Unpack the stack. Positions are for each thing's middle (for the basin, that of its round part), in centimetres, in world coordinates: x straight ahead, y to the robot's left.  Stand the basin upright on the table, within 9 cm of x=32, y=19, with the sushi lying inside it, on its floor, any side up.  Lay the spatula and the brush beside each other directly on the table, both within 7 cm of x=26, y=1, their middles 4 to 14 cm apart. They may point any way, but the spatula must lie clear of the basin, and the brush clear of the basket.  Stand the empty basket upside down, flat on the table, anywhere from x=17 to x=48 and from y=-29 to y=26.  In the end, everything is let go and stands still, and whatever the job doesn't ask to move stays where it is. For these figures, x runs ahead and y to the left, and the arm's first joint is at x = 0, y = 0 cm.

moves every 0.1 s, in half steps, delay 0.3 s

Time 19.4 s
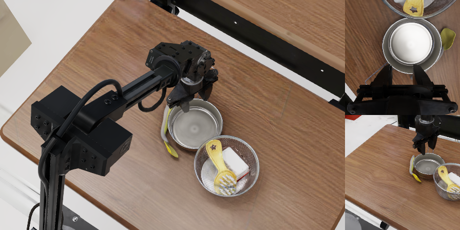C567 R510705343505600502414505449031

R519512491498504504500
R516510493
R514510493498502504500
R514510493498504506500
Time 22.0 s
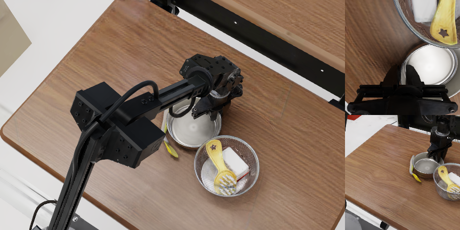C567 R518714341501600500413501451009

R500466526
R498424530
R498394528
R495426520502498496493
R499460516506498494494
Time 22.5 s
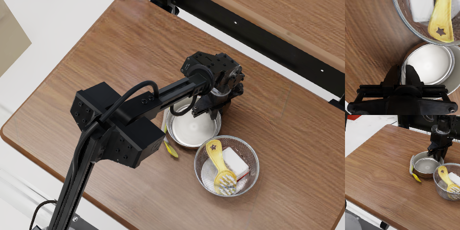C567 R518711342498600498412497453007

R498484508502498498494
R498490506
R496490506
R498490506
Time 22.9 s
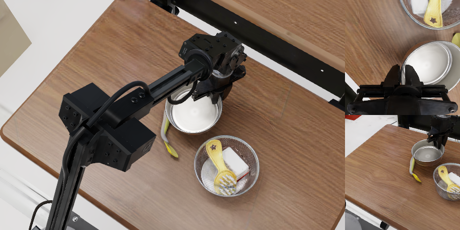C567 R518702344499600499412499453007

R498492506
R500492506
R500496502
hold
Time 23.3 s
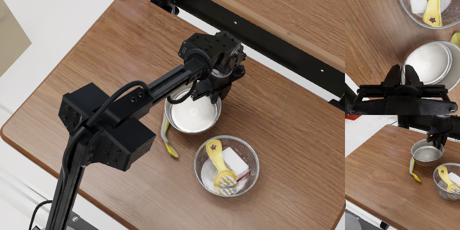C567 R517701344499600499412499453007

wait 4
R485500515
R445504551498498506494
R393508590499496512494
R350514611495494514494
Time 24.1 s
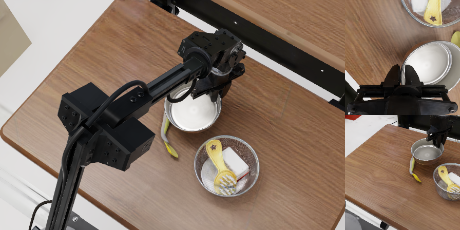C567 R516700346499600499411499454007

R328520600491492517494
R340520575491490513494
R388514545492492508494
R451510517496496504494
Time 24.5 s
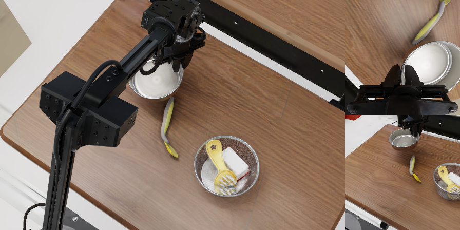C567 R488700366492600496412491453007

R488508503
R502508498
R504506500
R502508498
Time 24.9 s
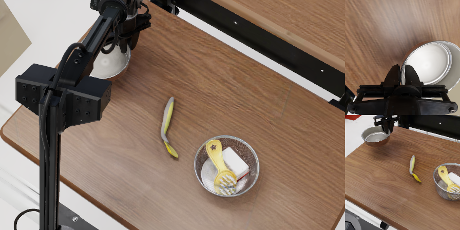C567 R476701370490599494415488449007

R502504500
R502504500
hold
hold
hold
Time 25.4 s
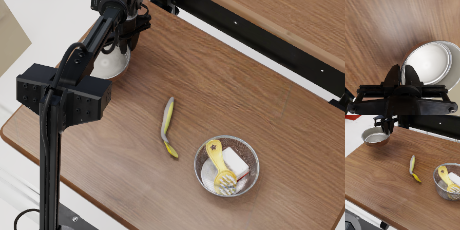C567 R476702370489599493415487449007

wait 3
R498528498
R500558496
R500558496
R497550490
R498530494
R500518496
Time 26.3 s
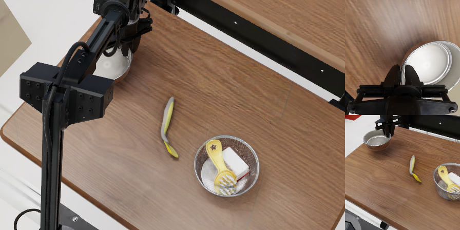C567 R476709370489599494414488450007

R500512496500498500528
R500508496500500500528
R500504496498500500520
R498504496
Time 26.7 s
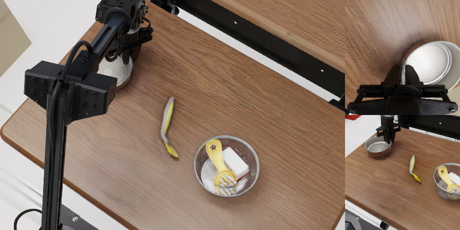C567 R477712370489599494414488451022

R500504494
R500504496
R498504496
R500474498
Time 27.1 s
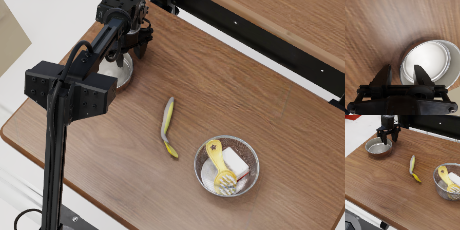C567 R476712370489599494414487451033

R500446502
R504426504
R506410508
R505436510506498498500
R506474506
R506490504
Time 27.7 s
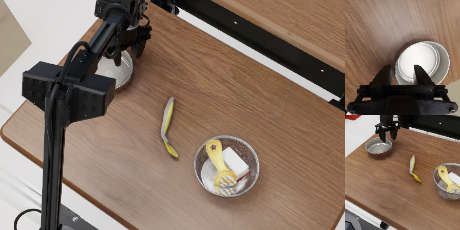C567 R476703369487599490415484450033

R504492502
R504492502
R504492502
R502496502
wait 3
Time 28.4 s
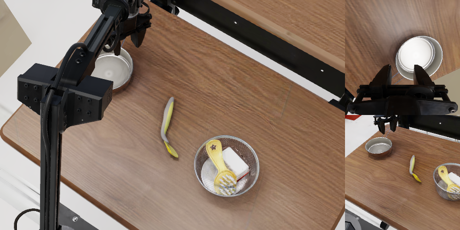C567 R476700370488599492415486450033

hold
R514500491502502500500
R552500469504504498500
R600500436506508494500
R632504396508512494500
R644506361507512490500
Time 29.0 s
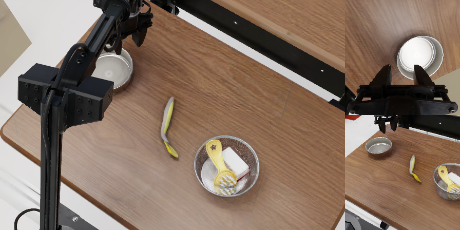C567 R479699368488599493414486450033

R633504340505514488500
R602506332501514488500
R571506344501512490500
R541506373500508492500
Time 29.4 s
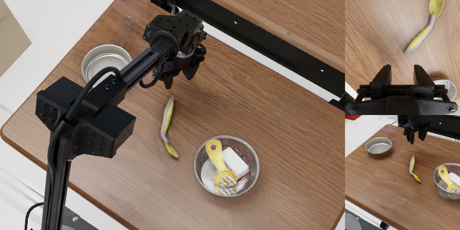C567 R509701340494600500410494456033

R521504419500506494500
R506504464
R501500490
hold
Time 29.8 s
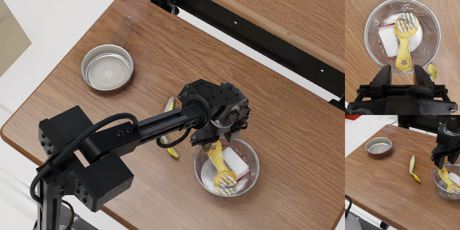C567 R517701319498600500408499462033

hold
R498504498
hold
R498502496
hold
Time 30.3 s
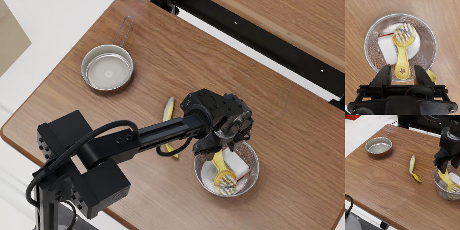C567 R518701318499600501408499462033

hold
hold
hold
hold
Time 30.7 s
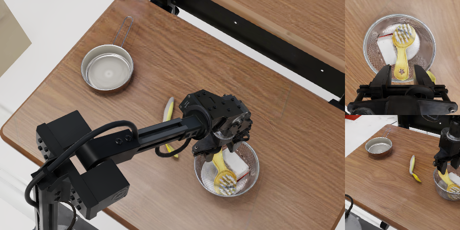C567 R517702318499600500408499461033

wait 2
R500522500
R500546500
R498550498
R494546496
R494532500
R496524500
R496514500498500502466
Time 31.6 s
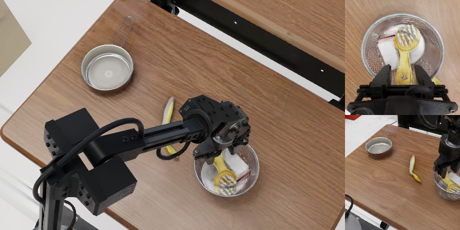C567 R518709318502600502408502461033

R496510500498500502466
R496506500500500502474
R496506500500500502474
R496506500498500502474
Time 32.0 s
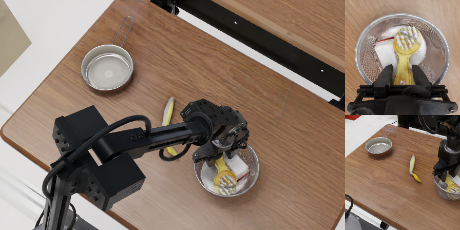C567 R518710318502600502408502461026

R504476506
R513446509
R506412504
R502388500
R502420502504500494490
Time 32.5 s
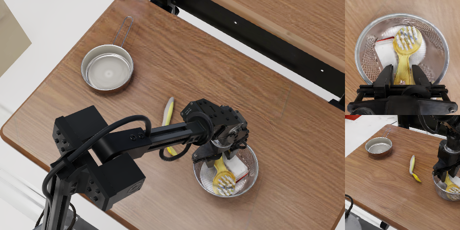C567 R517709318497600499408497461026

R506466504504500496490
R504490500
R504494500
R504492502
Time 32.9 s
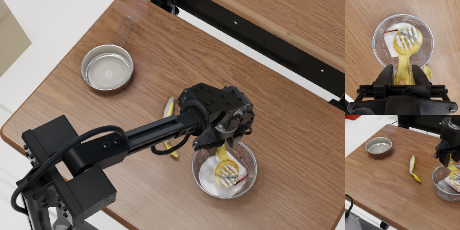C567 R517695318500600501408500460026

R504492502
hold
hold
hold
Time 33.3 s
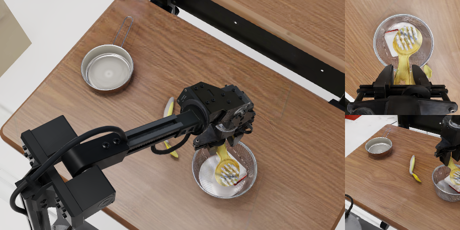C567 R518694318500600501408500460026

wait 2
R492502504498498500490
R475506513496492498490
R445514525490486497490
R420520533486478497490
R398522536484468495490
R392522530485464491490
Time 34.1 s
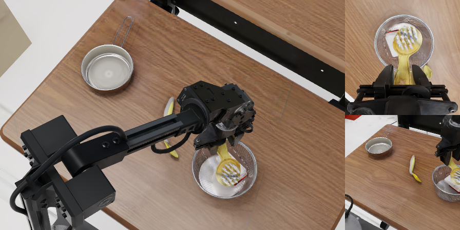C567 R515695319500600497409498458026

R389522521487462489490
R392520510487462489490
R404518502489464489490
R420516495493468488490
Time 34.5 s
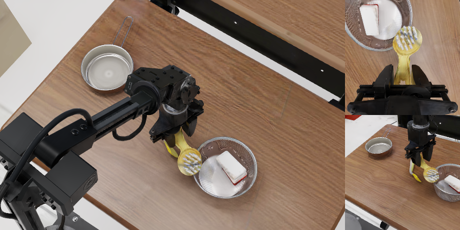C567 R493700324508598485422497438026

R439512492496474492490
R462508494498482496490
R482504499502492498490
R492502498
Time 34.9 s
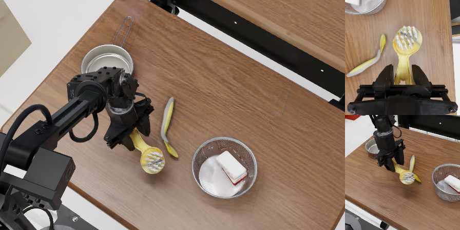C567 R479702323517597482434498425026

R496502498
R496502498
R494502498
R494502498
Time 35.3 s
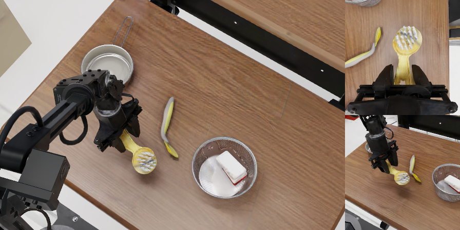C567 R478702323518597483435498424026

R496502498
hold
hold
hold
hold
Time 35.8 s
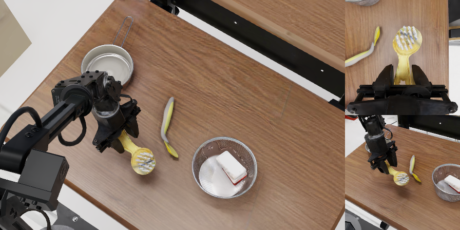C567 R477702323518597483436499423026

R500530498
R500560498
R498560494
R497550490492498500490
R498540494
R498530496
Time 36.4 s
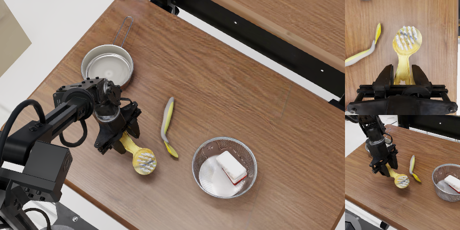C567 R478710324520597486436502423026

R498522494
R498512496498502502514
R500506496498500502513
R500504496498500500510
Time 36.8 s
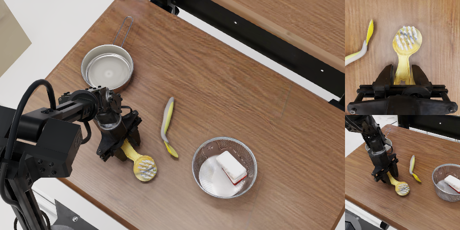C567 R478715324520597485436502423027

R498504496
R500504496
R500504496
R500478500
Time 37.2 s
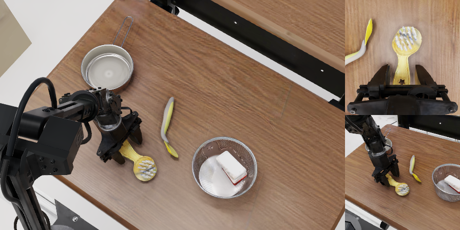C567 R477715324520597486436502423038

R500450506
R500424506
R499402512
R501434512506502500500
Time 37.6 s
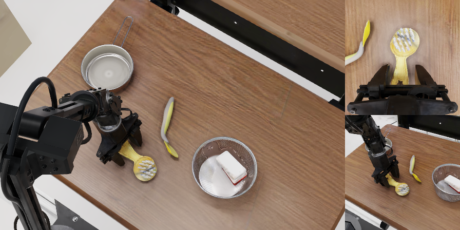C567 R478711321520596480437498423038

R501474512506502502500
R496492506
R498494504
R498494504
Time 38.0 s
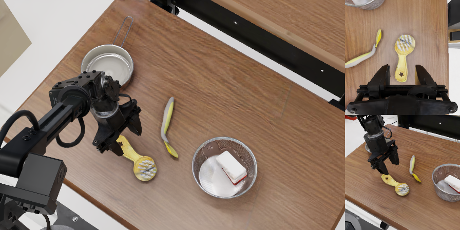C567 R478701323521596483436500423038

R498494504
R500496504
hold
hold
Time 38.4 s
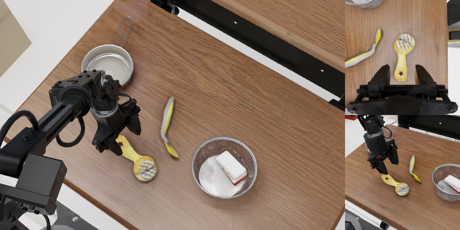C567 R478701323520596483436500423038

hold
R504500502
R516504503506502506500
R534506506513504509500
R557504509519510511500
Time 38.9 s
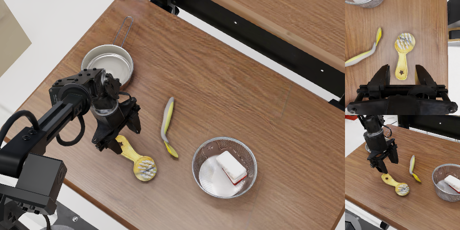C567 R478700323520596483436500423038

R576504506525512509500
R596502500528514504500
R609500488528518500500
R617500475528520494500
